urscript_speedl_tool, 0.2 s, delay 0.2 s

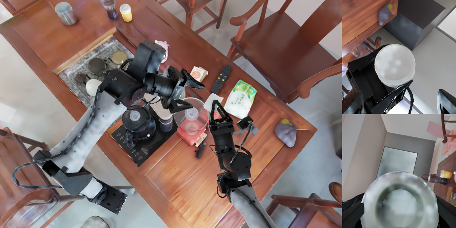R 141 587 235, -19 -21 96, 14 96 24, 63. L 69 547 253, 88 48 -3, 42 -73 54, 71. Camera 896, 0 94 34, 100 0 0

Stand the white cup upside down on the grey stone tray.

speedl(in_tool([-0.004, -0.003, 0.004, 0.01, 0.01, 0.02]), a=5) # right
rq_move(125) # right
speedl(in_tool([0.000, 0.000, 0.000, 0.00, 0.00, 0.00]), a=5) # left
rq_move(70) # left
